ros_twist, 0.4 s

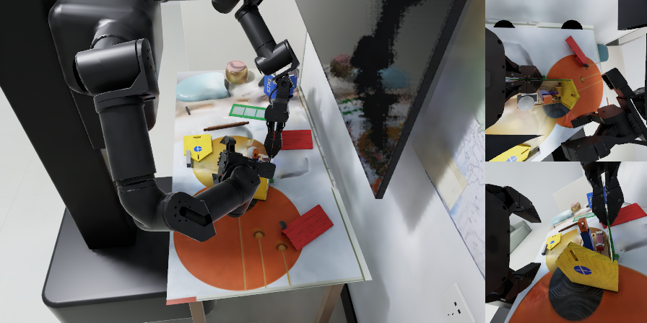R 196 5 138, -23 78 -58, -30 -62 -72, 104. L 385 31 117, -15 -48 -86, -95 30 0, 3. Camera 194 -895 1032, 7 70 -71, 100 -9 0

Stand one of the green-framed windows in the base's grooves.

right_twist: {linear: {x: 0.000, y: 0.000, z: 0.000}, angular: {x: 0.00, y: 0.00, z: 0.00}}
right_gripper: {position: 0.104}
left_twist: {linear: {x: -0.007, y: -0.002, z: -0.009}, angular: {x: 0.00, y: 0.00, z: 0.00}}
left_gripper: {position: 0.000}
